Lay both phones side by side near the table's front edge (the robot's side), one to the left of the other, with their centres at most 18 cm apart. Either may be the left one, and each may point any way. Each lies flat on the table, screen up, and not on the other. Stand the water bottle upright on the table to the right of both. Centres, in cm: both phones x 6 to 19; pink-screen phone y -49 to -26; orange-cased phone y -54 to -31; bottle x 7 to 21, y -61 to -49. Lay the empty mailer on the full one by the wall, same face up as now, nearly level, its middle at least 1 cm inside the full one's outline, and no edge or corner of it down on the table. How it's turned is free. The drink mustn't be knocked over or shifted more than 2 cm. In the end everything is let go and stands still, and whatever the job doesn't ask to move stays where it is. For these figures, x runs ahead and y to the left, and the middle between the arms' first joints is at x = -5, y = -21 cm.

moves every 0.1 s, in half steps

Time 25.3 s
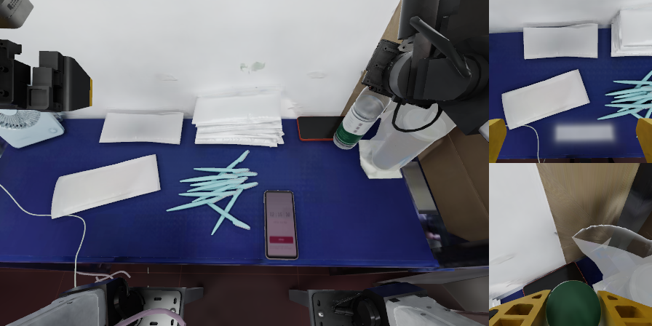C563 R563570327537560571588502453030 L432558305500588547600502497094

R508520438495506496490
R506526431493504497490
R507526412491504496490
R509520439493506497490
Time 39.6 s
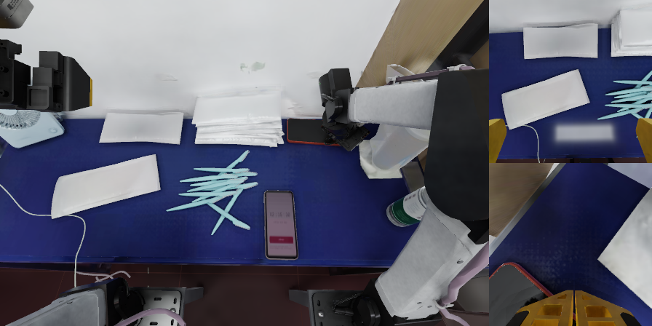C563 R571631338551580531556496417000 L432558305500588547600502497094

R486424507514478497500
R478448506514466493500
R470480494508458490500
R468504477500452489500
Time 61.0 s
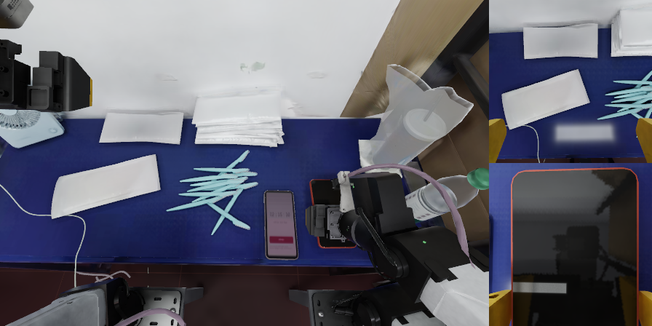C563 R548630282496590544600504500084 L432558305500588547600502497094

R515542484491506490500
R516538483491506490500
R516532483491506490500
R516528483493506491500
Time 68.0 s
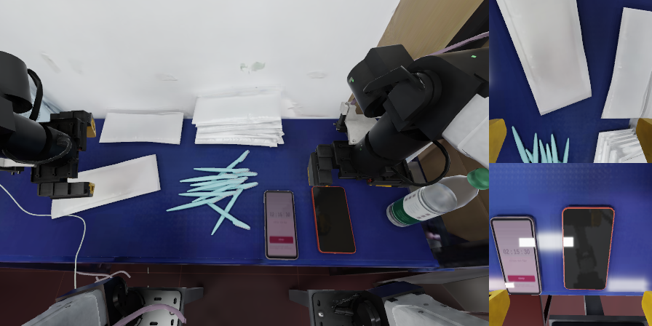C563 R545599290500600505600500498094 L422600302492595530489470595094

L486566488493460484500
L491558490494476489500
L489550496497486492500
L490552494496490494500
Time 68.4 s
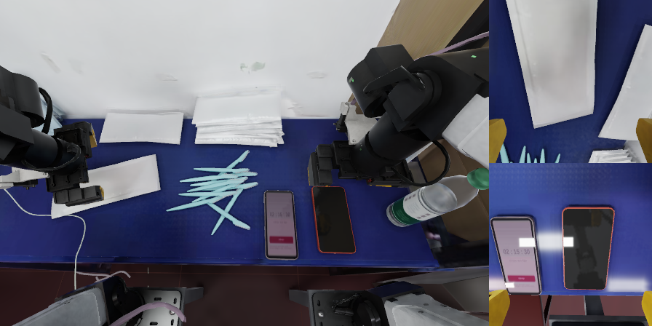C563 R545599290500600505600500498094 L419609302492596528476471593094

L492546493493494495500
L495540491495496496500
L492534493494496498500
L495532491494496498500
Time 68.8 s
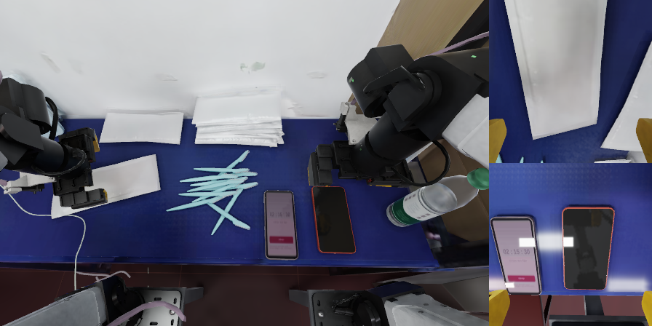C563 R545599290500600505600500498094 L418613302493596527475472593094

L495530491494498498500
L495530491
L495530491
L497524490
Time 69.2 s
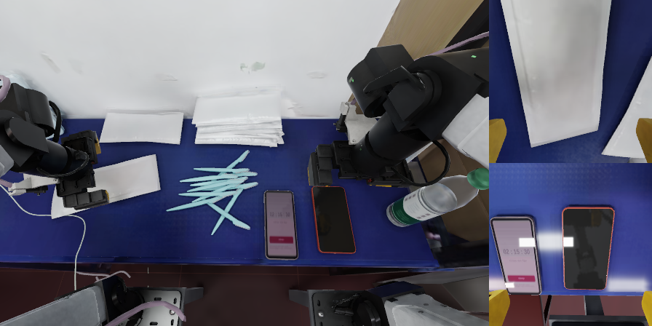C563 R545599290500600505600500498094 L417616302492596527474472592094

L498520488
L499514491
L499514491
L499512491
L499512491
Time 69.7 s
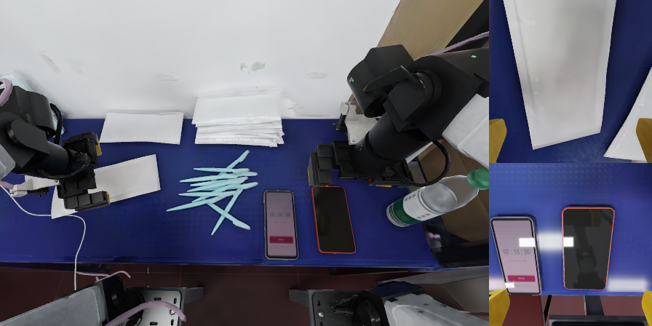C563 R545599290500600505600500498094 L417617302493596526474473593094

L500510494
L500506496
L499504497
hold
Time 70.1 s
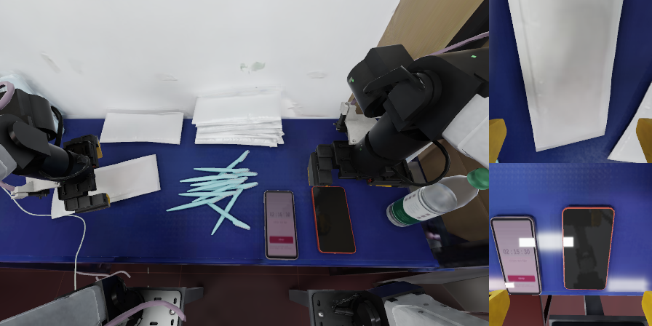C563 R545599290500600505600500498094 L417618301493597525474474593094

hold
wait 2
L494510500
L489520500
L480538496
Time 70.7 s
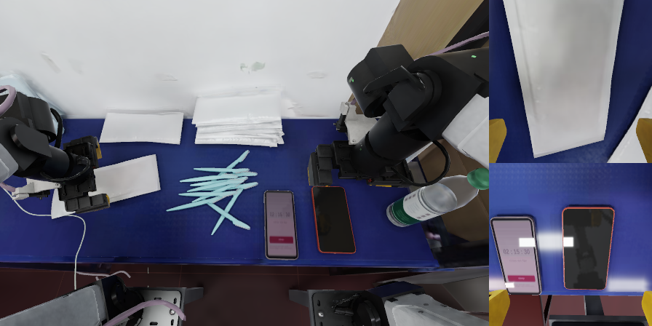C563 R545599290500600505600500498094 L416619301493596526473473593094

L476548495
L483550493
L493546495
L499540497
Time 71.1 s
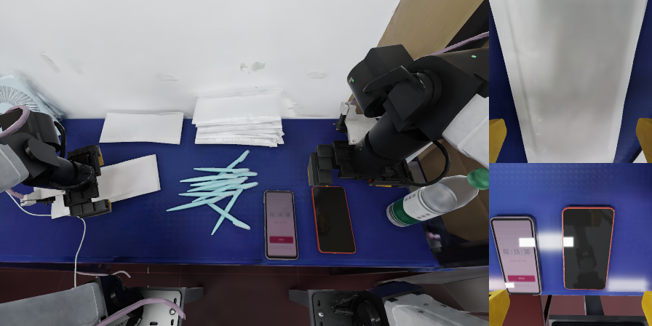C563 R545599290500600505600500498094 L413629301493596526473473593094

L501540498
L501526496
L503512497
L500500506
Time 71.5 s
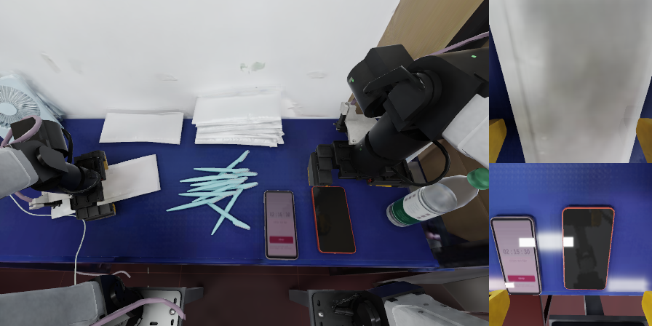C563 R545599290500600505600500498094 L413633300494597525474475593094

L497498514
L494496521
L489490532
L488486540
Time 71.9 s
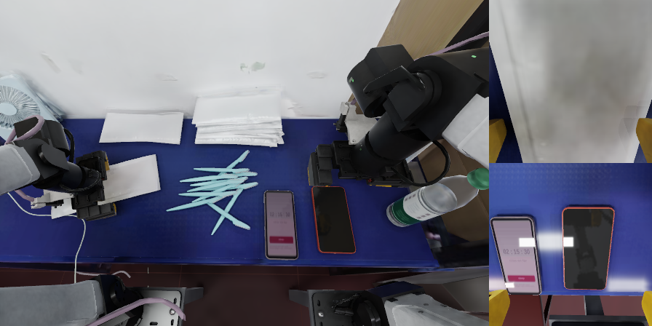C563 R545599290500600505600500498094 L413634301494597523473477594094

L488486540502500501500
L488488547
L486488550500500500500
L488492547498498499500
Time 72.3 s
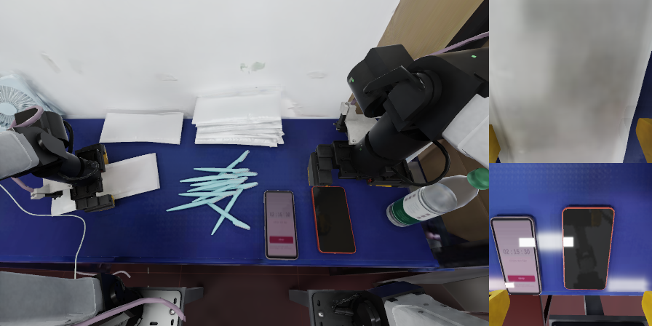C563 R545599290500600505600500498094 L410634306495598521473478594094

L491494544494498498500
L496494537492500499500
L497496533490500498500
L497498529488500497500
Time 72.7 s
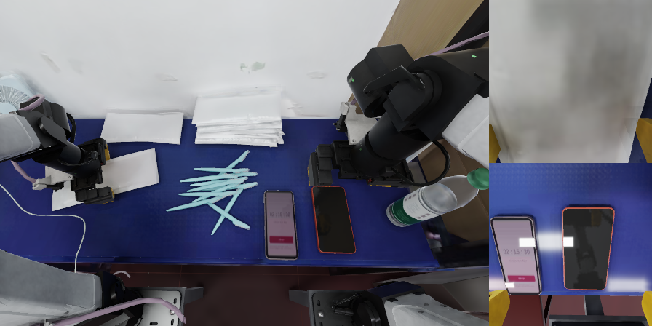C563 R545599290500600505600500498094 L410635309498599514473486595094

L497500525487498499500
L496502520487498499500
L497504518487498501500
L501502507487498501500
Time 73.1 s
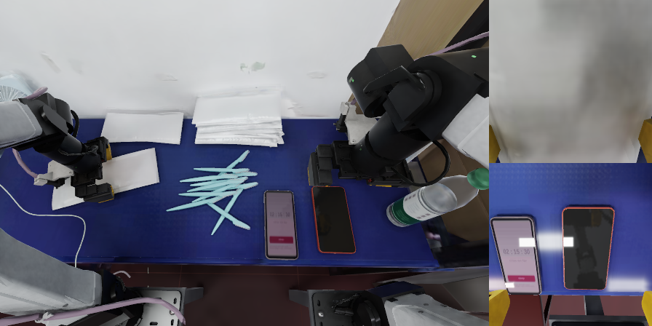C563 R545599290500600505600500498094 L410636310501600505473495596094

L504500495487498501500
L505498493489498500500
L504498495491498501500
L499496502497498503495
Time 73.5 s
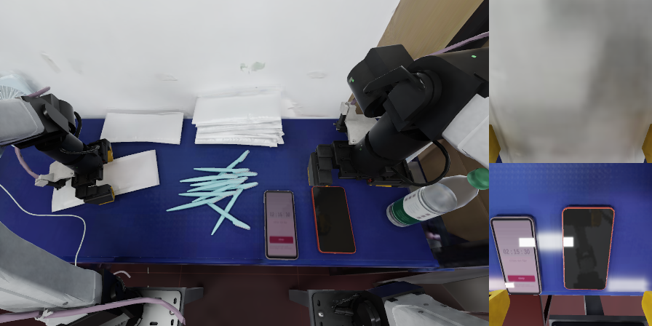C563 R545599290500600505600500498094 L410637308503600501473500596093

L498494506499498504495
L498494506499498504494
L498494506499500504495
L498494506499500504495
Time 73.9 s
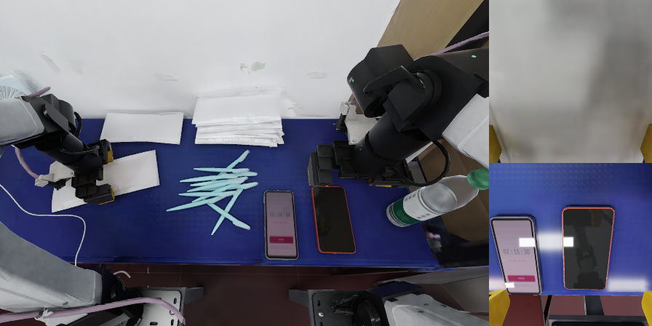C563 R545599290500600505600500498094 L410637308503600500473500596091

L498482506499498504507
L497468507
L496448511
L494430515504500506500
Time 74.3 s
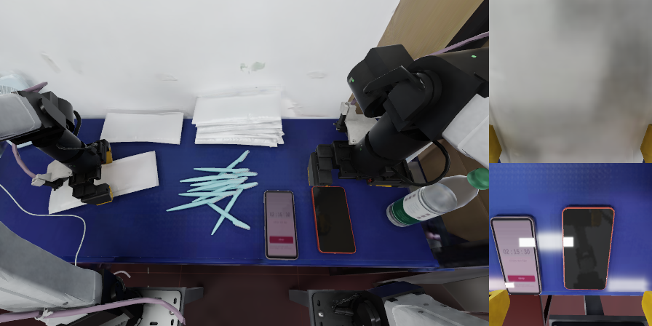C563 R545599290500600505600500498094 L411634306505600495472506596091

L493416519508500507500
L490406524512500507500
L490428524514500508500
L492454520512500507500
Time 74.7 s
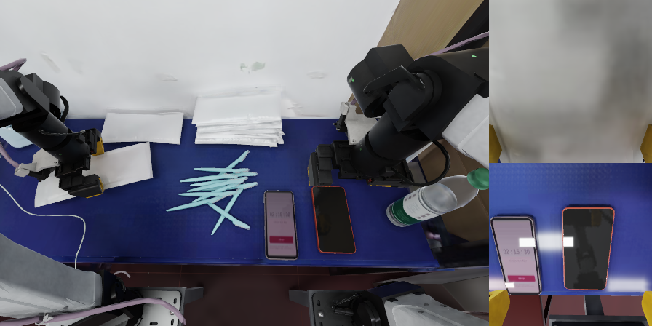C563 R545599290500600505600500498094 L411625307504600496472505596091

L496472511509500506500
L496476509507500505500
L496476509507500505500
L496476511507500505500
